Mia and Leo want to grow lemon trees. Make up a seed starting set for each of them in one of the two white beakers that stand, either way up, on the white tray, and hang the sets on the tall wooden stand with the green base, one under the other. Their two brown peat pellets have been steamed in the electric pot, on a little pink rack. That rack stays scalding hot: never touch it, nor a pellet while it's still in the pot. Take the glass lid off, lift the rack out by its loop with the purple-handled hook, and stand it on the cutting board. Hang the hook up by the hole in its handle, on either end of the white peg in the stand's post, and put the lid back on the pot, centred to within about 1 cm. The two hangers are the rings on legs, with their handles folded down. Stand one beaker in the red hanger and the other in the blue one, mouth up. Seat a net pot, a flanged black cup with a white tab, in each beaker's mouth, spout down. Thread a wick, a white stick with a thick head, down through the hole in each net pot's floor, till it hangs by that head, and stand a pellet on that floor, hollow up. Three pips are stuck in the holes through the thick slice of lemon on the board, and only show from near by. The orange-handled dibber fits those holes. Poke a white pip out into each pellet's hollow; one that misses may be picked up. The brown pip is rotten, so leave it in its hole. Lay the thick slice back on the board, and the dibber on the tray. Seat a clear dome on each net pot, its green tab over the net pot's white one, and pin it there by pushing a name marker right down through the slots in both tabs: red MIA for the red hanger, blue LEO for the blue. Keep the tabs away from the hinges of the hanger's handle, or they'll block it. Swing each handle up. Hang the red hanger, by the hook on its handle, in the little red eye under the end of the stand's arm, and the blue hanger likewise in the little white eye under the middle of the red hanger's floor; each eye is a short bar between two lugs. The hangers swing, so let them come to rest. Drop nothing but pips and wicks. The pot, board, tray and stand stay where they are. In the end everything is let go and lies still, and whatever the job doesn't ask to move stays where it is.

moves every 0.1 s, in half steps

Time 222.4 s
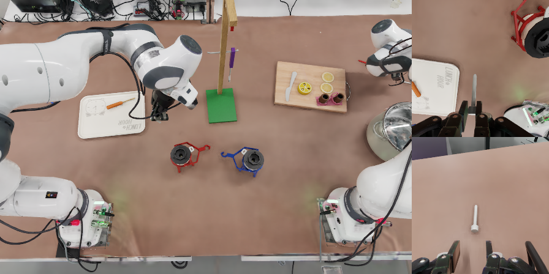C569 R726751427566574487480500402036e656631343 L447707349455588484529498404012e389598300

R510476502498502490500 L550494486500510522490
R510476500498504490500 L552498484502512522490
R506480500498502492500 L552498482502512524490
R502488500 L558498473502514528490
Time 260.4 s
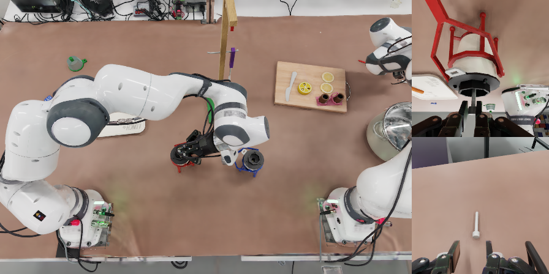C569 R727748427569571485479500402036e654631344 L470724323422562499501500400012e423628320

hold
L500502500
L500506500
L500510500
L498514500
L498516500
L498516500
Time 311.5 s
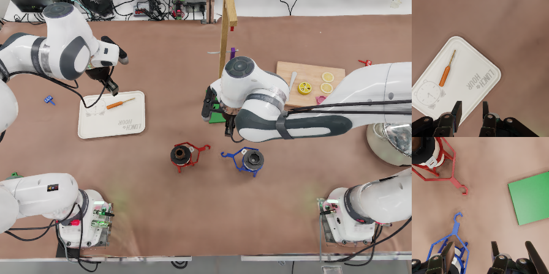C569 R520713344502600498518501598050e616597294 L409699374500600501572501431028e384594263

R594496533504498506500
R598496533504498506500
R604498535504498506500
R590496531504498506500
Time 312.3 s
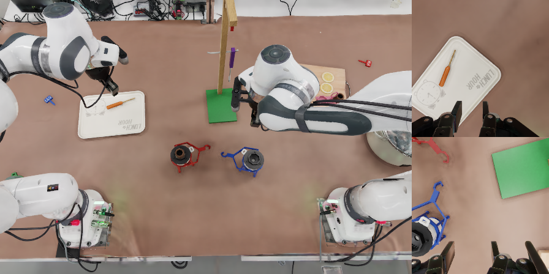C569 R543713353503600498514502599050e622594283 L409699374500600501572501431028e384594263

R590498531504498506500
R592498531504498508500
R600500535504498508500
R586500527506498508500
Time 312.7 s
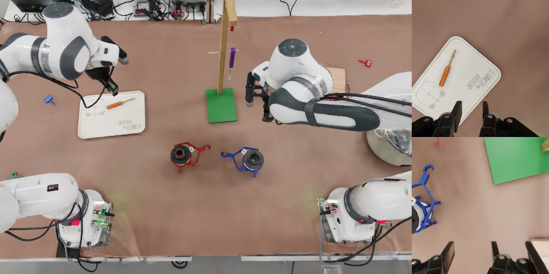C569 R555714358503600497512502599050e624594280 L409699374500600501572501431028e384594263

R588500527506498508500
R590500527506498508500
R598500531506498508500
R584498525506498508500
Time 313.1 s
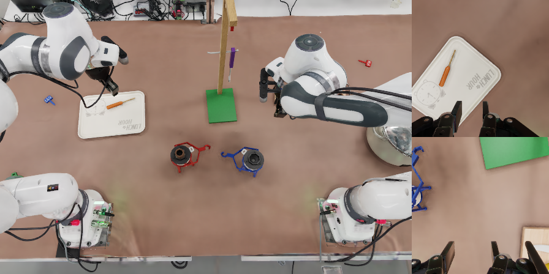C569 R566715363503600498510502599050e626593278 L409699374500600501572501431028e384594263

R586500525506498508500
R588502525506498508500
R596504529506498506500
R582502525506498506500
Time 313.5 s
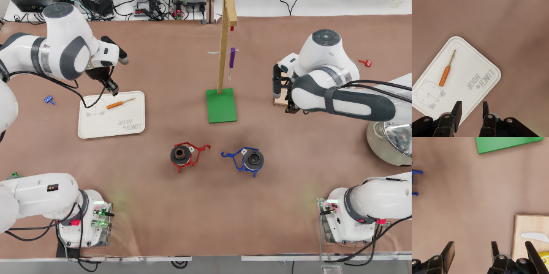C569 R577715367502600498508502600050e628593277 L409699374500600501572501431028e384594263

R584502525506498506500
R588504527506496506500
R600504531506496504500
R586504525506498504500
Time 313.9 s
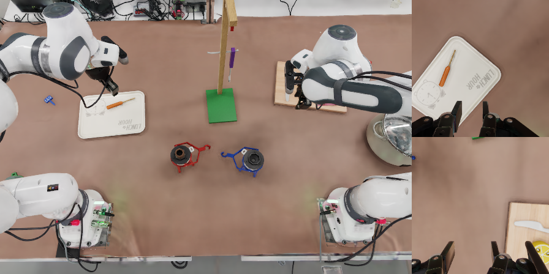C569 R588717372501600497507503600050e629593278 L409699374500600501572501431028e384594263

R590506527508496504500
R592508527508496502500
R600510531508494502500
R586510525506496502500
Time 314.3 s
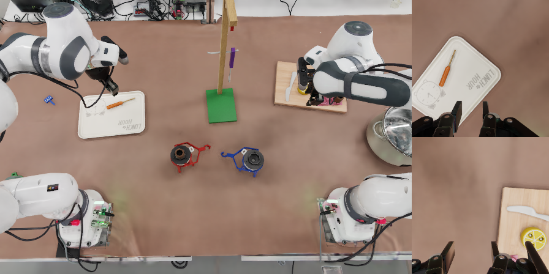C569 R599717376501600497506503600050e630593279 L409699374500600501572501431028e384594263

R586514527506496502500
R588518529506494502500
R594522533506494502500
R580522529506496502500
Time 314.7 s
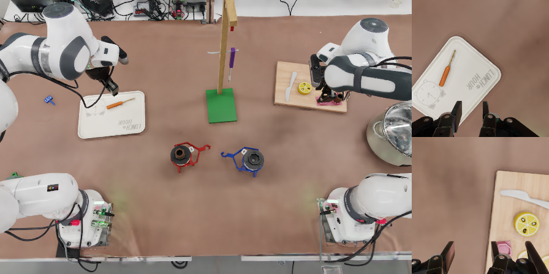C569 R611718380501600498504502600050e632593280 L409699374500600501572501431028e384594263

R582528531504496502500
R584530533504494502500
R592530537504494502500
R578526535504496502500
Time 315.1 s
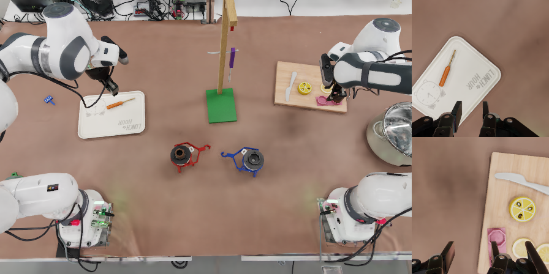C569 R622721384501600498502502600050e633593284 L409699374500600501572501431028e384594263

R580528537504496502500
R580530541504494502500
R588534543504494500500
R576530537504494500500
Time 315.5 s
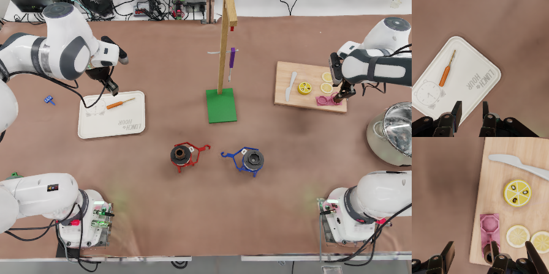C569 R633725388501600499500501600050e635594289 L409699374500600501572501431028e384594263

R570532533
R560530529
R556528527
R552526524504496502500
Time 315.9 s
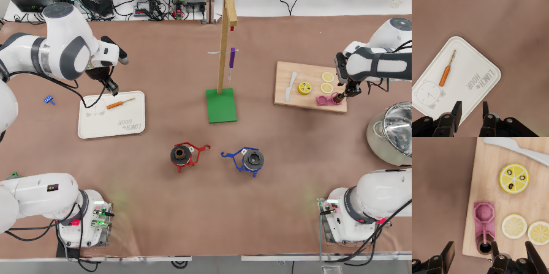C569 R640729392501600498499502600050e636595295 L409699374500600501572501431028e384594263

R546522520
R540518518
R536516516
R532514514
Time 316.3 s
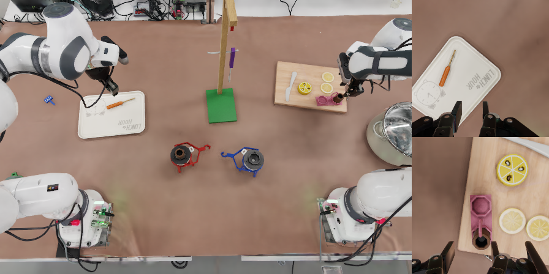C569 R643731393500600498498502600050e637595298 L409699374500600501572501431028e384594263

R532514514
R532514512504496500500
R532514512
R528512510
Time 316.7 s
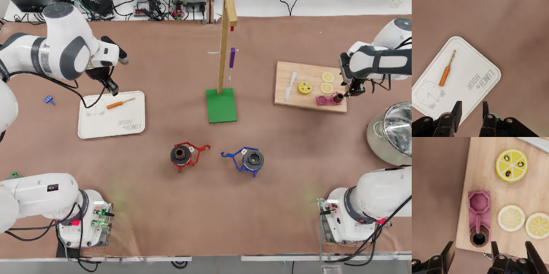C569 R646732395500600498497502600050e637596300 L409699374500600501572501431028e384594263

R524510508
R520506506
R520504506
R516504502
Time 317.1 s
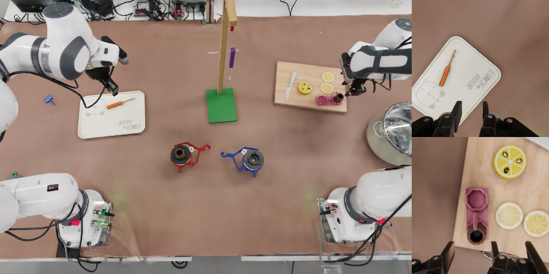C569 R648733396500600499496501600050e638596301 L409699374500600501572501431028e384594263

R510504500
R504502498
R498502496
R496500496
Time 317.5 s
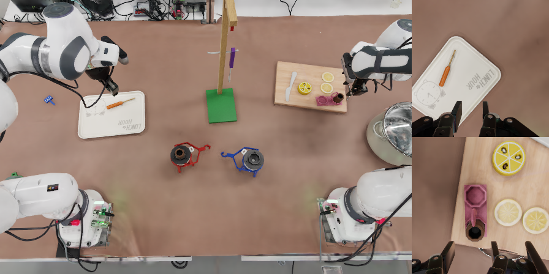C569 R649733396501600500496500600050e638596302 L409699374500600501572501431028e384594263

R496500494
R496500496
R496498496
R498498498
R498496498
R498496498
R498496498
R496512498
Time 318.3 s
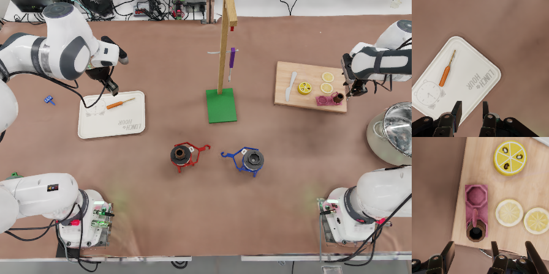C569 R649734396501600500496500600050e638596302 L409699374500600501572501431028e384594263

R496528498
R494542498
R494552500
R494546504
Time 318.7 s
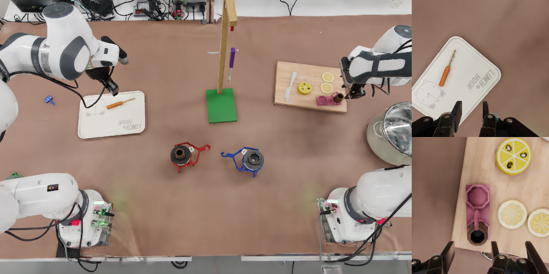C569 R649738395501600500496500600050e638597303 L409699374500600501572501431028e384594263

R496542506
R496538508
R496528508
R496528508
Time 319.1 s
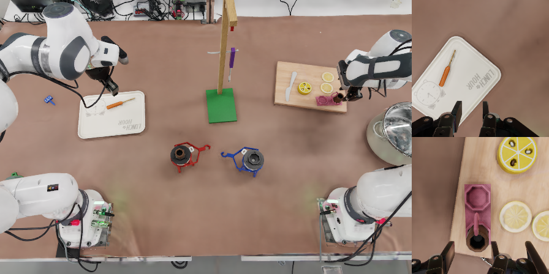C569 R648742395501600500496500600050e639598307 L409699374500600501572501431028e384594263

R496526508
R496526508
R496528506
R496530506
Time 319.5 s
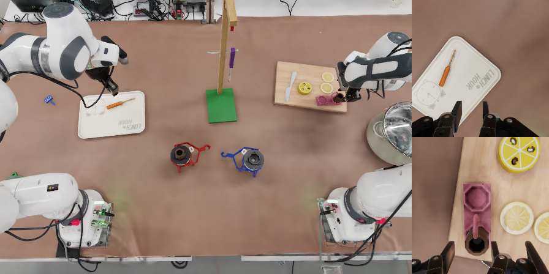C569 R648744395501600500496500600050e639599309 L409699374500600501572501431028e384594263

R498530506
R498526506
R498520506
R498514506
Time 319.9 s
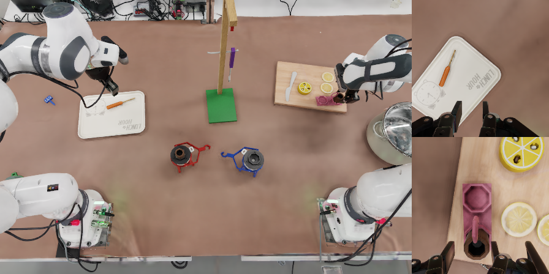C569 R648747395500600500496500600050e639600311 L409699374500600501572501431028e384594263

R498510506
R498508508
R498508508
R498508508
R498504508
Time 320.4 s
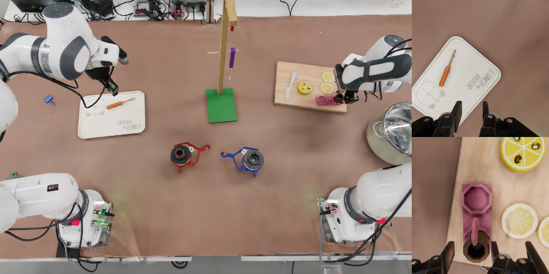C569 R648748395500600500495500600050e639600311 L409699374500600501572501431028e384594263

R500502506
R500500504
hold
hold
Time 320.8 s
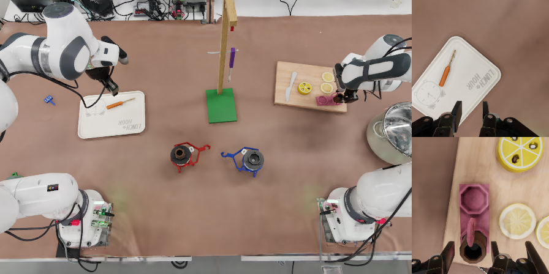C569 R648748396500600500495500600050e639601312 L409699374500600501572501431028e384594263

hold
hold
R500498498500502500460
R500498498500502500460
R500498498500502500460
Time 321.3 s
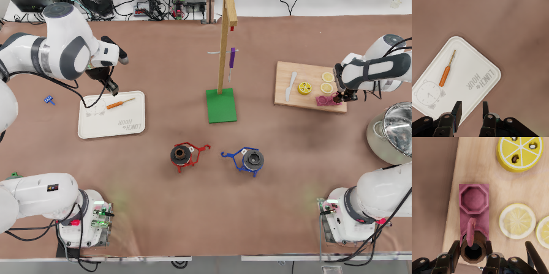C569 R648748396500600500496500600036e639601312 L409699374500600501572501431028e384594263

R500498498500502500464
R500498498500502500465
R500498498500502500465
hold
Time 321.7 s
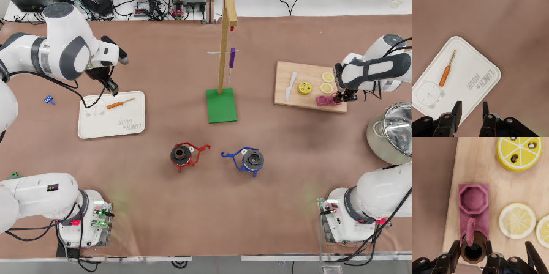C569 R648748396500600500496500600036e639600312 L409699374500600501572501431028e384594263

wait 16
R500482498
R500466498
R500438496
R500418496
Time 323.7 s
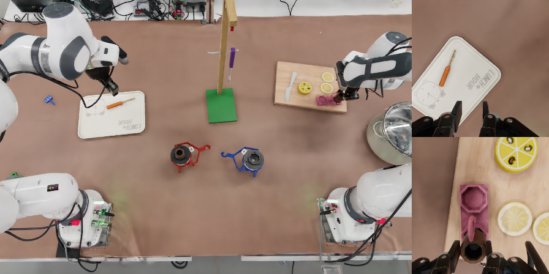C569 R648744396500600500497500600036e639599309 L409699374500600501572501431028e384594263

R494404492
R486400490
R460404472
R438410455
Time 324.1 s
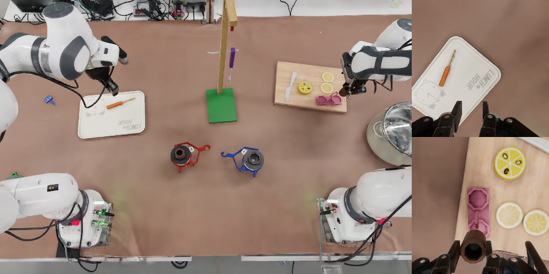C569 R646729394501600500497500600036e637595297 L409699374500600501572501431028e384594263

R425428443
R419444437
R417456435
R438472451
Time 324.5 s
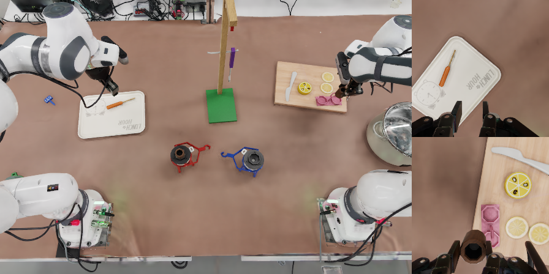C569 R635720386502600500497500600036e634593284 L409699374500600501572501431028e384594263

R438476453500498504490
R434476451
R423474447
R434478457
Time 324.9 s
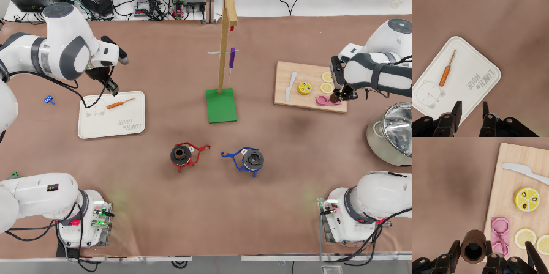C569 R627718379501600499496501600036e633593276 L409699374500600501572501431028e384594263

R430478455
R428478451
R421478445
R434480455
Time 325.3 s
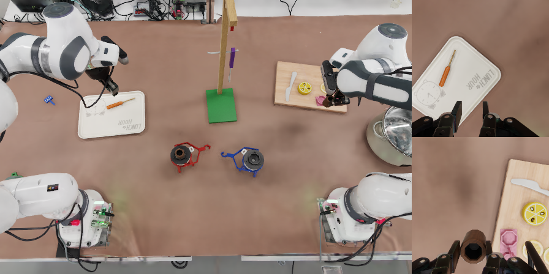C569 R617715373501600499496501600036e632593269 L409699374500600501572501431028e384594263

R432480453
R428482449502498502490
R419482445
R432484455
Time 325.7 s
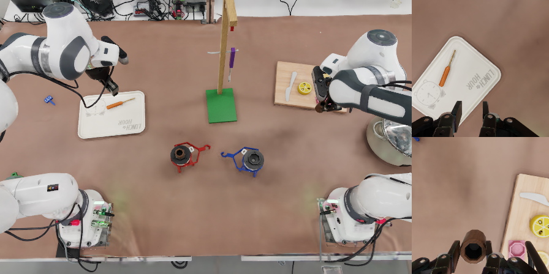C569 R608714366502600499496501600036e632594262 L409699374500600501572501431028e384594263

R432484453
R428484451
R419484443
R432486455
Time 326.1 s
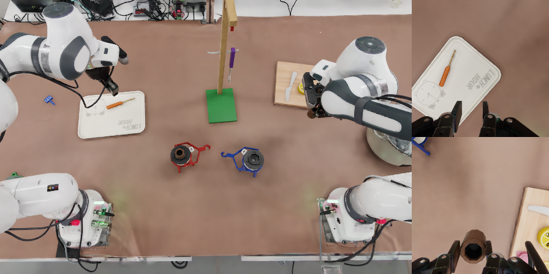C569 R598713359502600499496501600036e633595257 L409699374500600501572501431028e384594263

R430486453
R428486449
R419486443
R432488453
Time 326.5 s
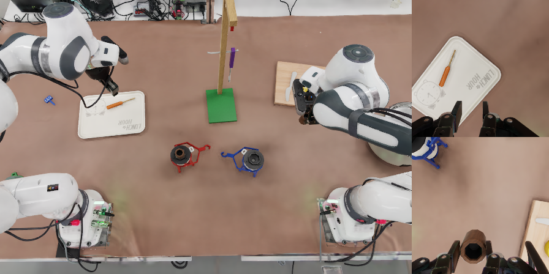C569 R590712353502600499496501600036e634596253 L409699374500600501572501431028e384594263

R430488451
R426488449500496504490
R417488443
R430488453
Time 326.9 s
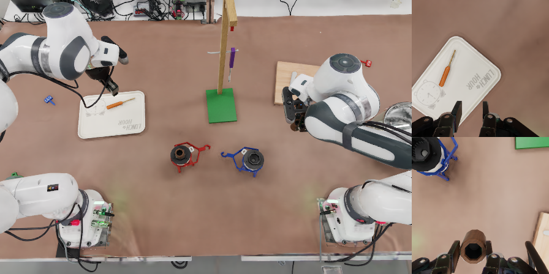C569 R580712345502600500495500600036e635597251 L409699374500600501572501431028e384594263

R428488451
R422488449
R413488443
R424486455
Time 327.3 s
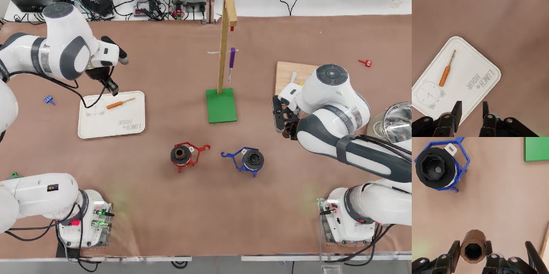C569 R572712338503600500495500600036e635598249 L409699374500600501572501431028e384594263

R420486453
R416488451498498506490
R405492445498498506490
R418492453498498506490
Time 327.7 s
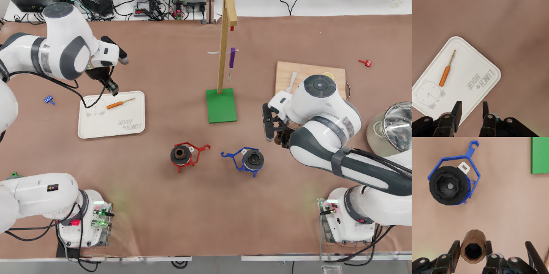C569 R563712331503600502495498600036e636598248 L409699374500600501572501431028e384594263

R412498451496496506490
R408502451494496506490
R402506449494498506490
R412506459494498506490
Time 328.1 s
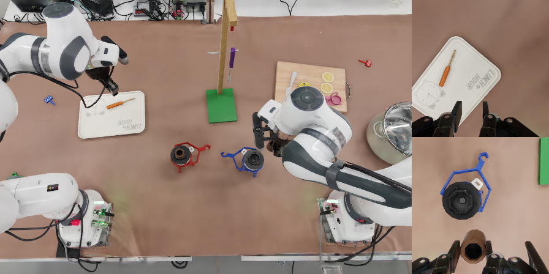C569 R556712324503600503494497600036e635598249 L409699374500600501572501431028e384594263

R416512463492498508490
R422514469492498508490
R426514471492498508490
R430514471492498508490
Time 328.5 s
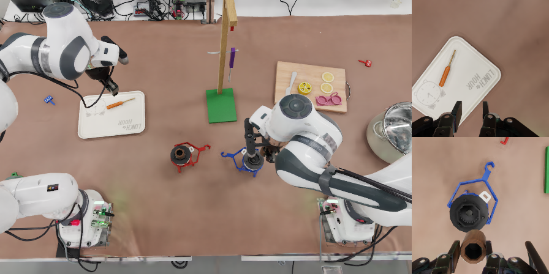C569 R550714321503600503494497600036e633597251 L409699374500600501572501431028e384594263

R438510475494498508490
R446512481494498506490
R452514486494498506490
R456516490494498506490
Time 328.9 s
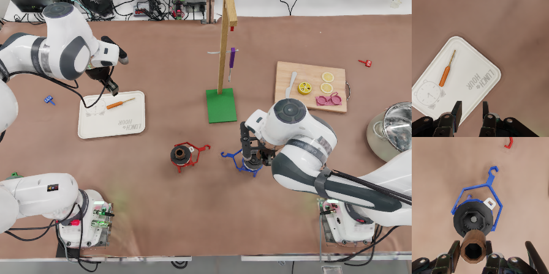C569 R547716319503600502494498600036e631596253 L409699374500600501572501431028e384594263

R460518492494496506490
R462520494494496506490
R464516496496498506490
R466512496496498506490
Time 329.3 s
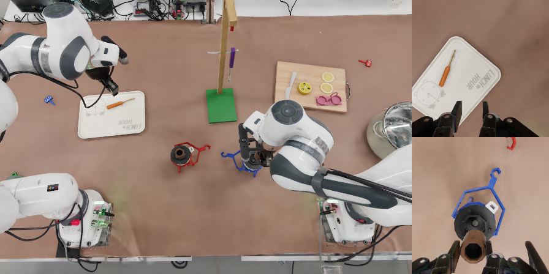C569 R546718318502600501494499600036e630596256 L409699374500600501572501431028e384594263

R468506498498498506490
R470504498498498504490
R472502498
R472502498
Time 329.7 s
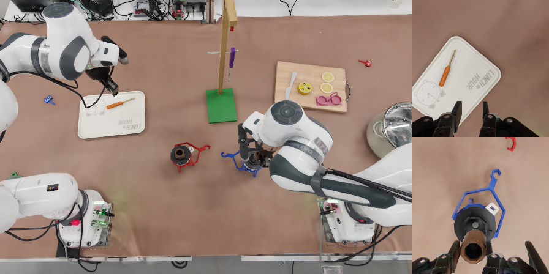C569 R545719318502600501494499600036e630596257 L409699374500600501572501431028e384594263

R474502498
R478502498
R486500498
R494500500
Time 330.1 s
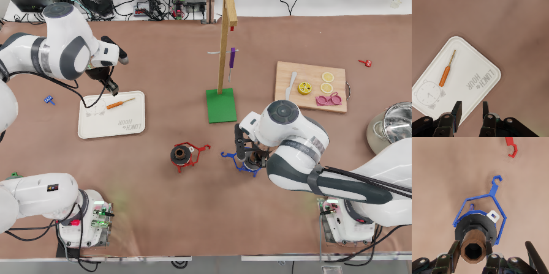C569 R542719318501600500493500600036e629595259 L409699374500600501572501431028e384594263

R500498500
R504496502
R504496502
R504496502
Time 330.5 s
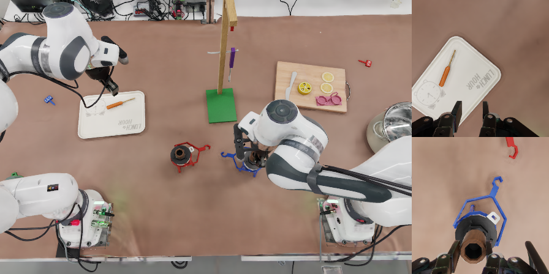C569 R542719318501600500493501600036e628595260 L409699374500600501572501431028e384594263

R504498500
R504498500
R504498500
R504498500
R504498500
R508502500502498500490
R510506500
R510508500
R510510500
R508510502
R506508502
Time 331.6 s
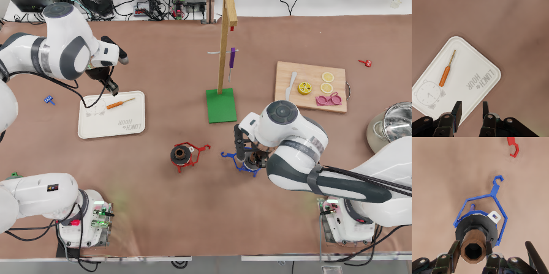C569 R542720317501600500493501600036e628595260 L409699374500600501572501431028e384594263

R504506502
R504506502
R504506502
R504504500
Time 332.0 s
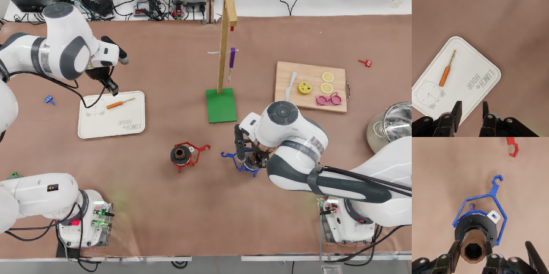C569 R542720318501600500493500600036e628595260 L409699374500600501572501431028e384594263

R504504500
hold
hold
hold
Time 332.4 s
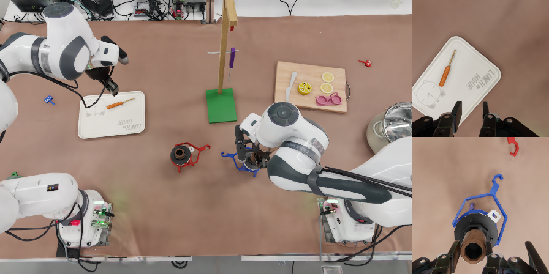C569 R543721317501600500493500600036e629595260 L409699374500600501572501431028e384594263

hold
R498498500
R498498500500496502490
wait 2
R500504500
